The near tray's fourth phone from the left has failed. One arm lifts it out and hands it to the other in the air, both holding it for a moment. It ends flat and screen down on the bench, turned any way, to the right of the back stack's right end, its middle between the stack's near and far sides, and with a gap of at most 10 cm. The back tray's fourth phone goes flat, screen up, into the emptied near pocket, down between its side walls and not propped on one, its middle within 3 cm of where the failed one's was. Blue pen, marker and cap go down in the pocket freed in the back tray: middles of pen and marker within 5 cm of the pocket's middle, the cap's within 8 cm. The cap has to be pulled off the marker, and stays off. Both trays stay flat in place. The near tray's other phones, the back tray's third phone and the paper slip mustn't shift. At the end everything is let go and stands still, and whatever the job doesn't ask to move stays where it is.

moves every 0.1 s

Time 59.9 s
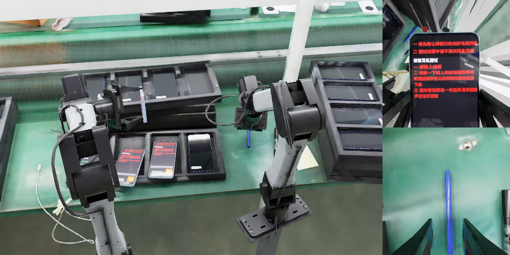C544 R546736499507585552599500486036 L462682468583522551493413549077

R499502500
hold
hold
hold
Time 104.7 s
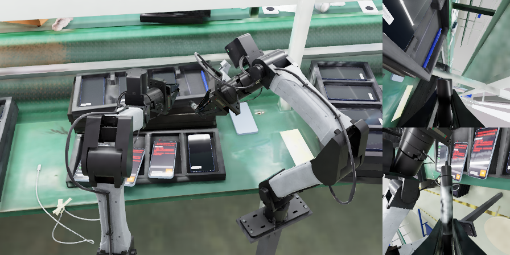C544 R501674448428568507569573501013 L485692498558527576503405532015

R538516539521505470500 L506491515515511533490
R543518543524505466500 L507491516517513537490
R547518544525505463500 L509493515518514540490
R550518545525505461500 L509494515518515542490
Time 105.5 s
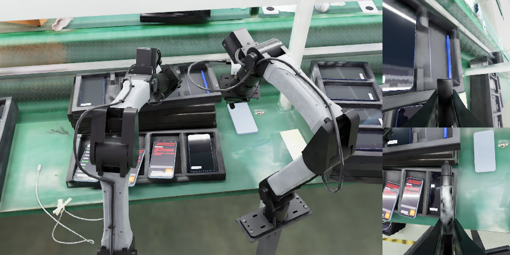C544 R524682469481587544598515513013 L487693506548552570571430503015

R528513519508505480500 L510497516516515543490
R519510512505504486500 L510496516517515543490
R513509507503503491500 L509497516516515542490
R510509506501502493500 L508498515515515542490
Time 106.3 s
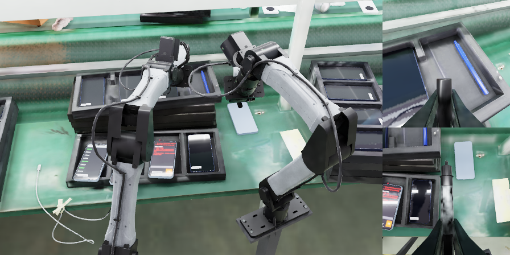C544 R530684472494586550599500511013 L490697518525562574596493473015

R502503501 L511515521503503509490
L512510515502502506490
L512501508502502503490
L512494503503503502490
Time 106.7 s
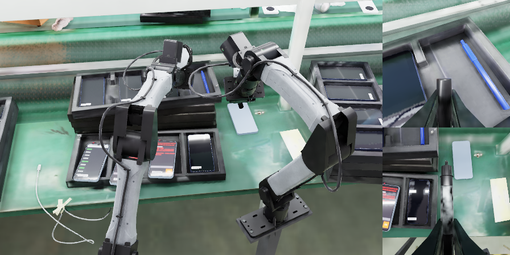C544 R530685472496587550599499510013 L490703523522563574596498473015

L512493500502503502490
L512493500502503502490
L512493500502502501490
L512495500
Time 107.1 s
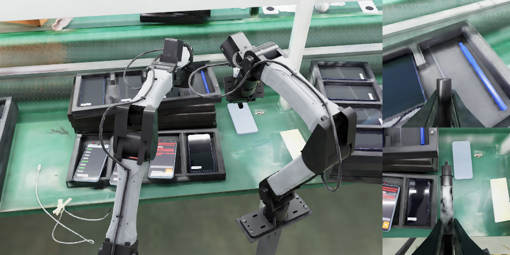C544 R530685473496587550599499510013 L491701523523562575596499472015

L510498499
L505499500
hold
hold
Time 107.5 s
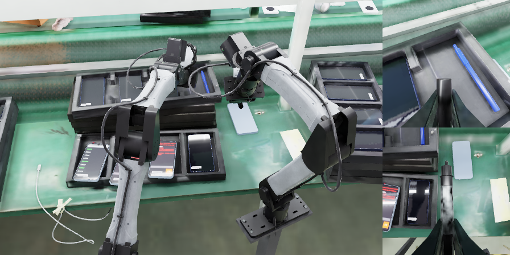C544 R530685473496587550599499510013 L494701523523562575596500470015

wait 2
L499504502
L499508503
L499516505499501500490
L500521507
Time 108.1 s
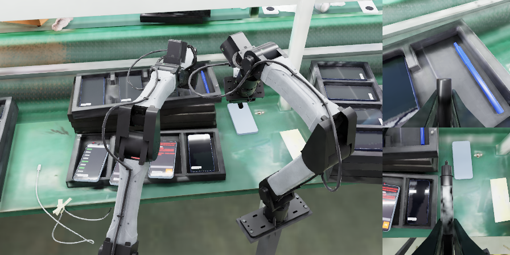C544 R530685473496587550599499510013 L494703524523562575596500470015

L500523506
L500521504
L499518501
L499521498
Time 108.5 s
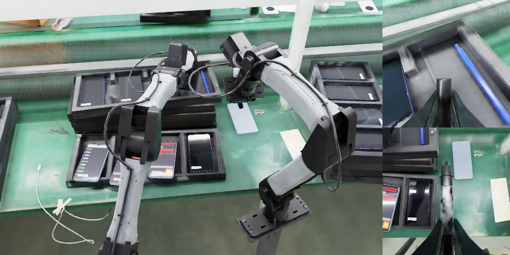C544 R530685473496587550599499510013 L494706526524560576595500470015

L499521497
L499520496
L499517496
L499516496
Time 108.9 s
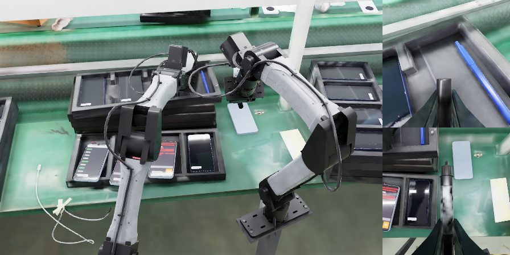C544 R530685473496587550599499510013 L494707526523561576595500470015

L499515497
L499514497
L499511497
L499507498
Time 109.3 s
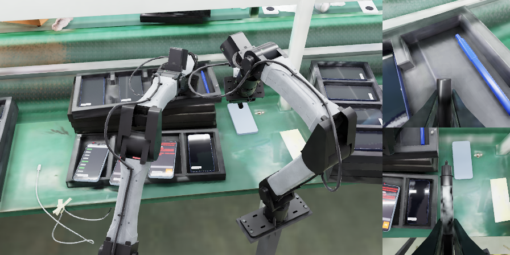C544 R530685473496587550599499510013 L494711525523563574595500470015

L500503499
hold
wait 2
L500499500501500500514
L500499500501500500513
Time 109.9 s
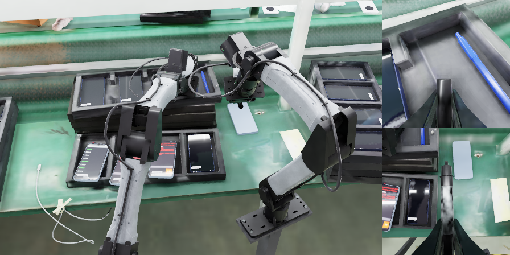C544 R530685473496587550599499511013 L494711526523562575595500470022

L499499499500500500511
L500500498
hold
L501500498
L500497498
L500494499
L500486498
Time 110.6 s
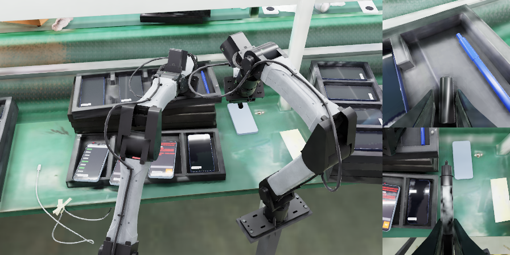C544 R530685473496587550599499511013 L494711526523562575595500470027

L499477497
L496463490
L493452485503500499500
L486441474504499499500
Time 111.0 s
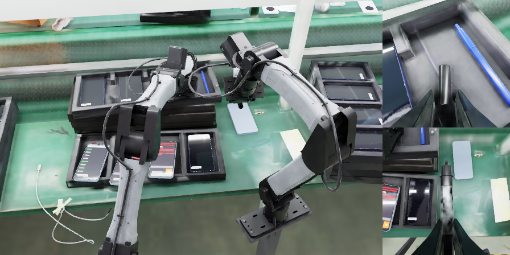C544 R530685473496587550599499511013 L493710522523567571595500470027

R500500501 L479433467506498499500
R495502510 L468436458504496499500
R491504519 L459445453502494500500
R484507532500499500500 L453456449500493500500
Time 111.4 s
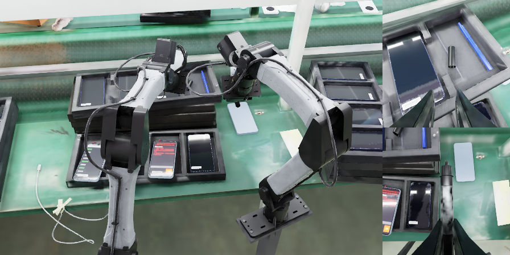C544 R528687477496587549599499510013 L484695505520569570596499473027

R479507542 L452462448499493501500
R475505548501497500500 L452464446498492501500
R474502551501497501500 L453463446498492501500
R474500552502497501500 L453463446499493501500
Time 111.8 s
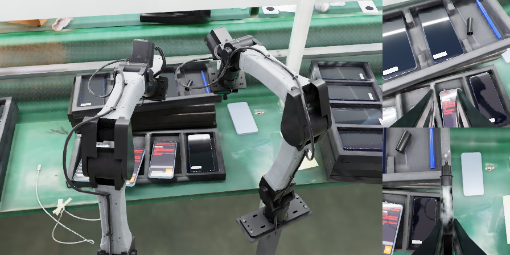C544 R520693493496588548599498512013 L468688486513575565598499481027

R473500554503497501500 L453464447499493501500
R473501552503497501500 L457468451500494501500
R474502551502497501500 L462471455500495501500
R476505545502498501500 L473477468501496501500
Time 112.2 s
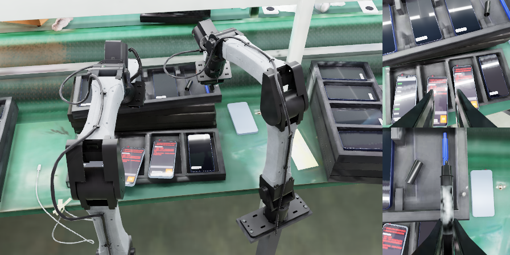C544 R511697510495588547599498514013 L453681469507578562599499489027

R476508541503498502500 L482481480
R479512533 L491487491
R480514528 L495491495
R485515521 L497491497
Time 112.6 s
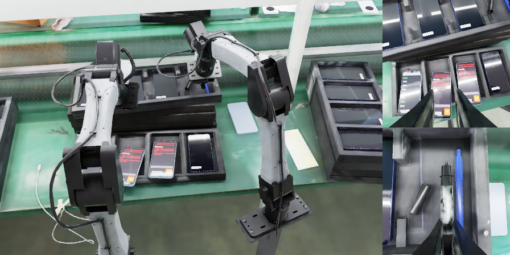C544 R505704519494588548599499514013 L451680466507578562599500490027

R488516516501500500500 L497490497
R493514510 L497490498
R497514506 L497489498
R498512503 L497490498
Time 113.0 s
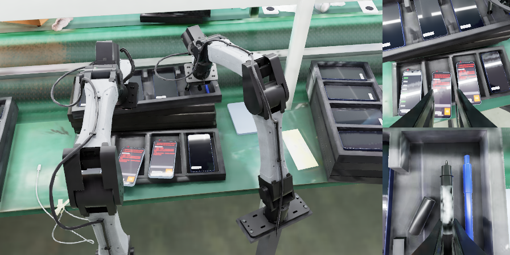C544 R503710523493587549599500514013 L451679465507578562599500490027

R500513500 L498492499
R500509500 L499495500
R500507501500500500500 L499496501
R500505501 L499497501
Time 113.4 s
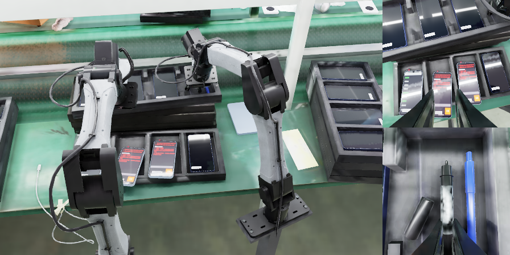C544 R503712524493587550599500514013 L450678465506578563600500490027

R500504500 L500497501
R500502500 L500496501
L500497501
L500497501
L500497501
L500497501
L500497501
L500497501
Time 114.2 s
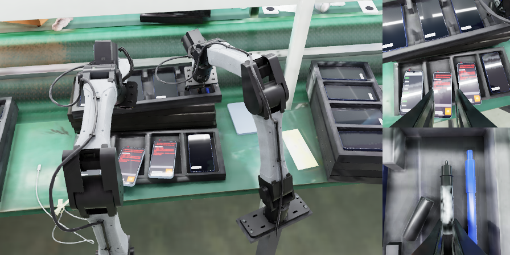C544 R503712524493587549599500514013 L450678465506577563600500490027

L500498501
hold
hold
hold
